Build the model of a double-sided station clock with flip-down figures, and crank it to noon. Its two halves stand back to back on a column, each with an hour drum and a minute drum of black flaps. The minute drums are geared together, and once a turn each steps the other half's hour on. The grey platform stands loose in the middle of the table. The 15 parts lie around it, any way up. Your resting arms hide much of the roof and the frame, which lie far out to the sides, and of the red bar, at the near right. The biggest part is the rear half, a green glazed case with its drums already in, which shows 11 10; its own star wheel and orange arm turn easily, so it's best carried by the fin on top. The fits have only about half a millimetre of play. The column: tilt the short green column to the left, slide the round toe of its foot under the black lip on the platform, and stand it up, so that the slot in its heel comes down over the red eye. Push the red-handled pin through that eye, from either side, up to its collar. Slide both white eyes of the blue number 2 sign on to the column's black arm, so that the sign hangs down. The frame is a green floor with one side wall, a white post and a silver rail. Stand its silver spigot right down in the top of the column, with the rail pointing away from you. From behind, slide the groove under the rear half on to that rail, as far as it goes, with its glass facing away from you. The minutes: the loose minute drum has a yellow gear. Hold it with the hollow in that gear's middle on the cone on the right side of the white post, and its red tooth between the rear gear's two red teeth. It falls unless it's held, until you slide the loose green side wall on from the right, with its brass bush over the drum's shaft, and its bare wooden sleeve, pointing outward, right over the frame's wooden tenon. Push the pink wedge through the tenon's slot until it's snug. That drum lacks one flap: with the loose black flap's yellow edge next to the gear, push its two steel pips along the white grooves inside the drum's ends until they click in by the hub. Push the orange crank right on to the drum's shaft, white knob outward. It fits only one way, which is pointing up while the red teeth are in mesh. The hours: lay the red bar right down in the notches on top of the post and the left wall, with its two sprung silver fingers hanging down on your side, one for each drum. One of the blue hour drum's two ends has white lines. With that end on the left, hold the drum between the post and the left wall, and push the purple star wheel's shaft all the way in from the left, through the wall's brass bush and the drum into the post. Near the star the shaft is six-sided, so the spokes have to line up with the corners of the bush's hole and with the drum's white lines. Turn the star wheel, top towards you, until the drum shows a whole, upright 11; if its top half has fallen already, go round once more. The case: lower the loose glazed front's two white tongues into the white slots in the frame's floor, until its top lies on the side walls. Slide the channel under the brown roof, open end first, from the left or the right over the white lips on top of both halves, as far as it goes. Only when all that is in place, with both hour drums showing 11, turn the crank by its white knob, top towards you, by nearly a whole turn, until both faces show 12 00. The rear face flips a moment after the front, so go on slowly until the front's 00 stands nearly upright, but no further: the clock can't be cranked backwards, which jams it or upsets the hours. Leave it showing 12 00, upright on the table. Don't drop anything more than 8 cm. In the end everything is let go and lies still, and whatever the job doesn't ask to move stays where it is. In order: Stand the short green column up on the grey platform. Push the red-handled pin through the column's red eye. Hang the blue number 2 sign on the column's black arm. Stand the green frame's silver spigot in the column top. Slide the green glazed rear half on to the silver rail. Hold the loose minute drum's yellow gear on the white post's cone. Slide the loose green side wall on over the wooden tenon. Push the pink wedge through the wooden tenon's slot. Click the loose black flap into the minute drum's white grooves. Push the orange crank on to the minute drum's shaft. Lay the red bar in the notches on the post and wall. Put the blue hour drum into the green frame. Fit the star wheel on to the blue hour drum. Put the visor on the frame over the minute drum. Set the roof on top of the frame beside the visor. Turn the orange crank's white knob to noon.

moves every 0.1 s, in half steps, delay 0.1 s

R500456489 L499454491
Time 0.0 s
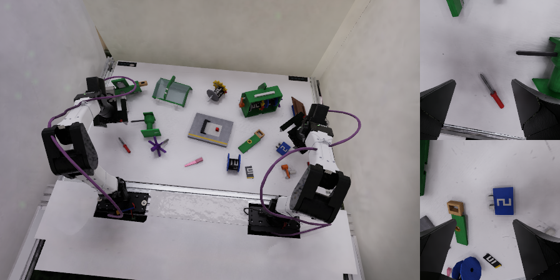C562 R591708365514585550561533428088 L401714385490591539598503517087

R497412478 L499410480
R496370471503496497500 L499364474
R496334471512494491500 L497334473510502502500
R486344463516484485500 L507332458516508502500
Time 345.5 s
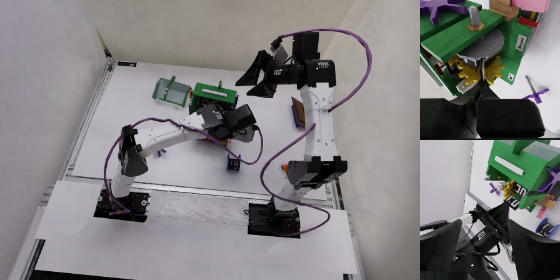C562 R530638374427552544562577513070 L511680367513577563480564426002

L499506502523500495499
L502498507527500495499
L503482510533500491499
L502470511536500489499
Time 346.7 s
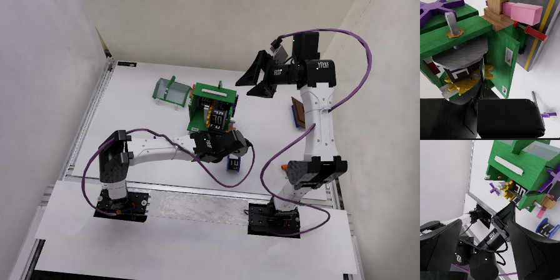C562 R530638374427552544562577513070 L510689365521556580481583447002

L504458525524492487499
L505456527519492488499
L503458527517492489499
L502464529515492488498
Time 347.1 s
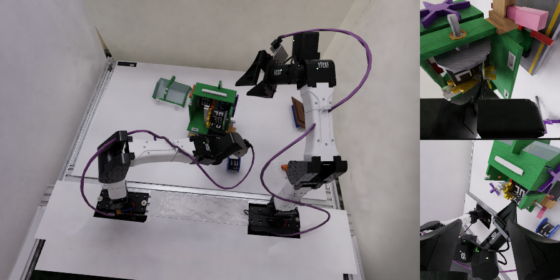C562 R530638374427552544562577513070 L511689367523551583482586452002

L502470529514492490498
L500472523512492491499
L501472522512492491498
L499472521512492491499
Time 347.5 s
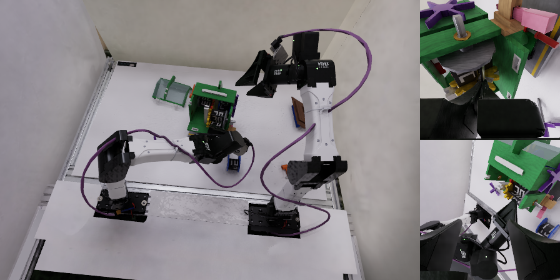C562 R530638374427552544562577513070 L511688368523550584483587453002

L499472521512492491498
L499472521512492491498
L500472519512492491499
L500472517509492493498
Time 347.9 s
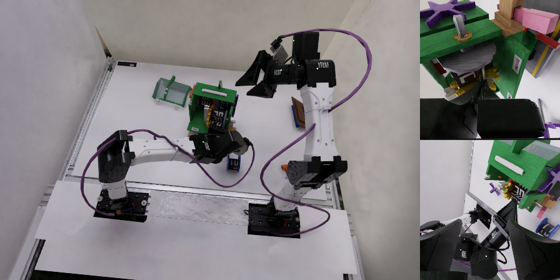C562 R530638374427552544562577513070 L511688368523549584483587454002

L499476515508492495498
L499482508506494496498
L500484506505496498499
L499486504
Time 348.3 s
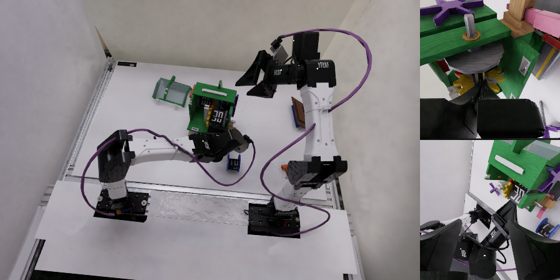C562 R530638374427552544562577513070 L511686370523546586486589456002

L500500500500500500499
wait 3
L499500497
L498500495
L498496495
L498494493
L498492495
L498488495
L497486497
L496484499
L498482499
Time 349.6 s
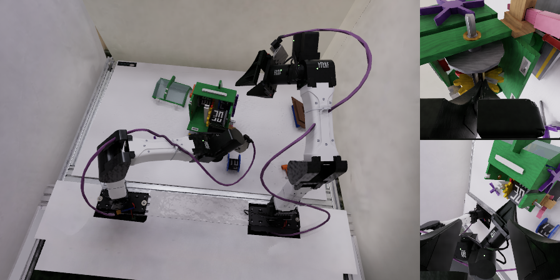C562 R530638374427552544562577513070 L511686370523546586486589456002

L497480501
L497480501
L497482501
L497484501
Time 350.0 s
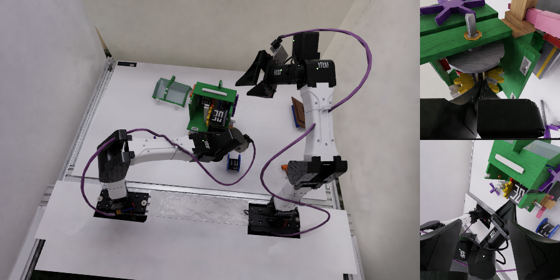C562 R530638374427552544562577513070 L511686370523547586486588456002

L497484501
L497484501
L497486501
L497488501
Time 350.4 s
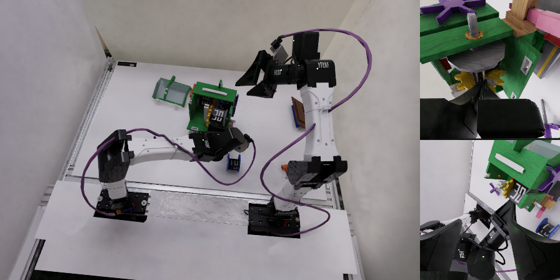C562 R530638374427552544562577513070 L511685370522547585486588455002

L498492499
L498492499
L498492499
L498492499
L498492499
L500492500
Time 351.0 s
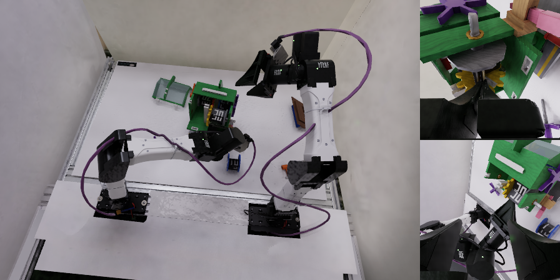C562 R530638374427552544562577513070 L511685370523547585486588455002

L500494500
L499494502
L499494502
L500496500
L500496500
L498496499
L499496497
L499496496
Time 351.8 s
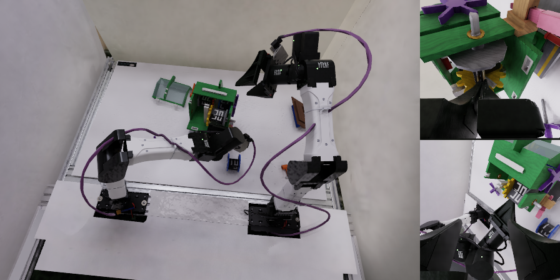C562 R530638374427552544562577513070 L511684370523547585486588455002

L498496493
L498494493
L500498494
L503508492
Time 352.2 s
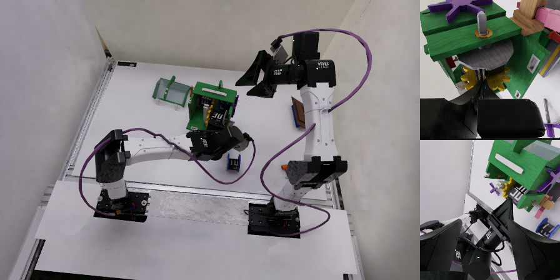C562 R530638374427552544562577513070 L511682370523546586486589456002

L503510492
L503508492
L503508492
L503508492
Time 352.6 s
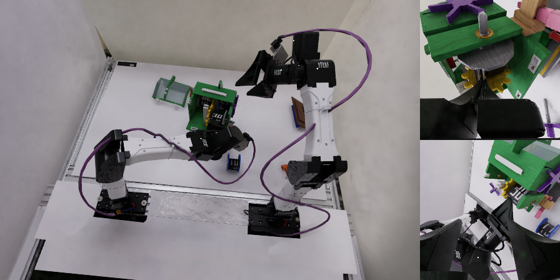C562 R530638374427552544562577513070 L511682370523546586486589456002

L503508492
L502508494
L502508494
L502508494
L501508496
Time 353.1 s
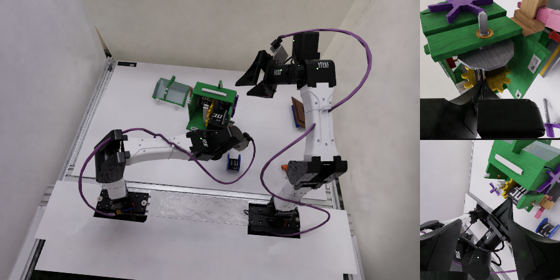C562 R530638374427552544562577513070 L511682370523546586487589456002

L501510498
L501512498
L502514501
L502516501
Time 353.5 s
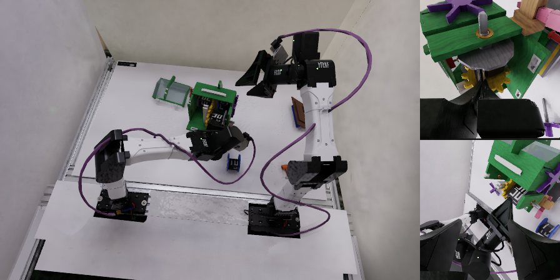C562 R530638374427552544562577513070 L511682370523546586487589456002

L502518501
L504520501
L504520501
L504520501
L504518501
L504518501
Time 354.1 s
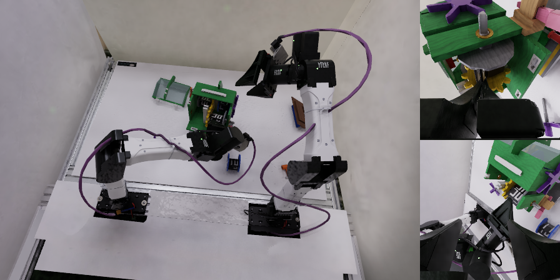C562 R530638374427552544562577513070 L511682369523546586487589456002

L502518501
L504516501
L503516499
L503516499
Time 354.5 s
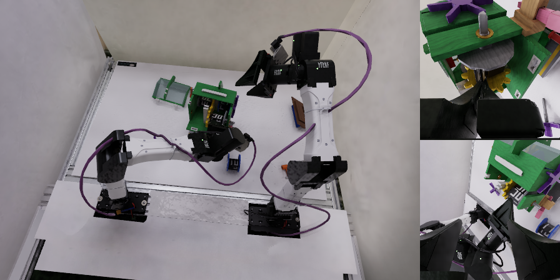C562 R530638374427552544562577513070 L511683369522545587487589457002

L503516499
L503514499
L503514499
L503512499495504502499
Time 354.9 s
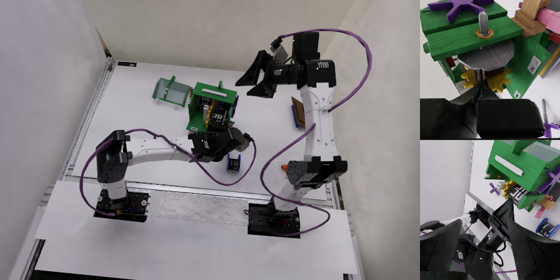C562 R530638374427552544562577513070 L511683370522544587488590458002

L503512499495502502499
L503510499
L503510499
L503510499
L503508499
L503508499
L501508498
L501508498
L501506498
L501506498
L500506500
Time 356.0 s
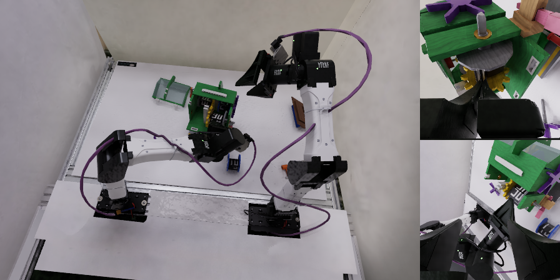C562 R530638374427552544562577513070 L511683369522545587488589457002

L500504500
L500504500
L500502500
L500500500
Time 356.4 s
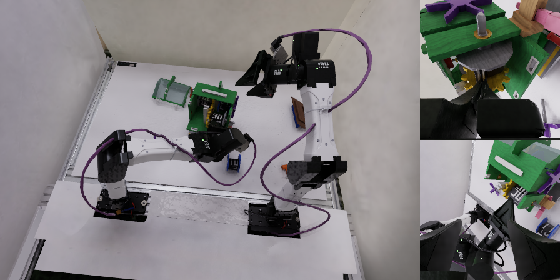C562 R530638374427552544562577513070 L511683369522545587488589457002

hold
hold
R516522491503502492474 L500500500501500498514
R533546480507504486474 L500500500501500498512
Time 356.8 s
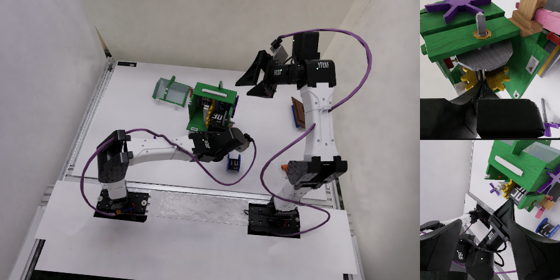C562 R530638374427552544562577512067 L511683369522546586487589456002

R547564470511504481482 L499498502501500498510
R542540477518502481500 L497492503
R542532483526500480500 L495488502505496498500
R545540487528498476500 L494488504505496498500
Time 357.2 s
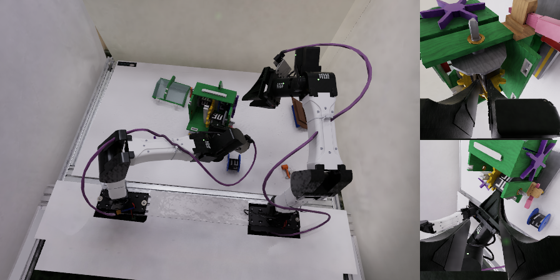C562 R536648369431558544567574508045 L512685369523548585486588454013

R554564481524500475500 L494488504505496498500
R545546488523500478500 L495488502505496498500
R544544490523500477500 L491482490505496498500
R546546491526498475500 L488476479505496498500
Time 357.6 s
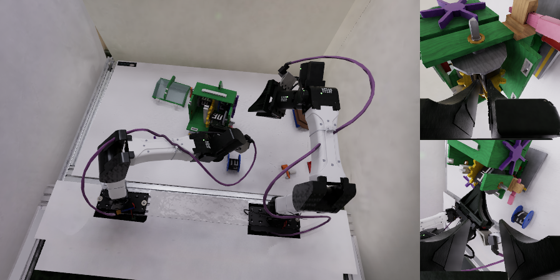C562 R542656364437561548573567511045 L512685369523547585486588455013

R555562484525500473500 L488472468
R545546488521498478500 L489474466
R546544491521498476500 L486468461
R548546492522498474500 L485464459
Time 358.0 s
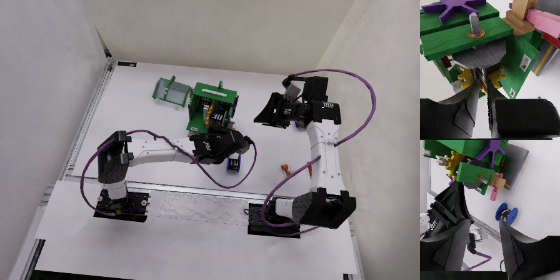C562 R549665360443564552579560513045 L511684366522546586487589456013

R555566484521500471500 L481462457
R545550488519498477500 L483466464
R546546491521498476500 L487470476
R550548492522498474500 L490474486
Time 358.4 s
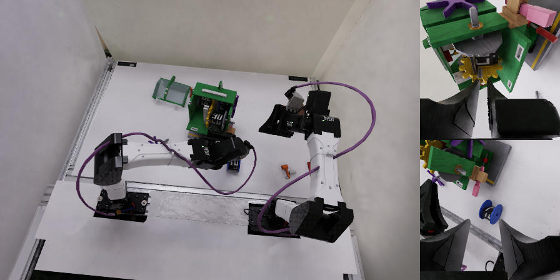C562 R555674355449566556584552515045 L510682362522546586487589456013

R557564484521500471500 L493476491
R545548488518498474500 L495474492
R546546491518496474500 L500474489502512494500
R550550490518496473500 L503474486503522491500
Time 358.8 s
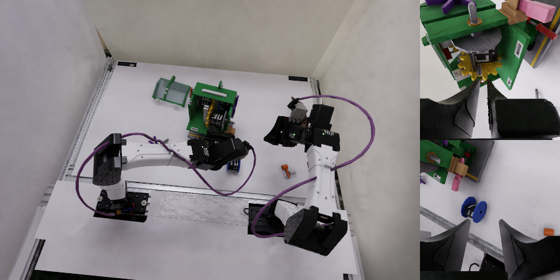C562 R562683351456567560589543516045 L509682361521546586487589455013

R559566483518498473500 L507480486504530489500
R545552487515498476500 L517492489503528492500
R546548489518496474500 L529500489501534492500
R548550490518496473500 L536506488501538492500
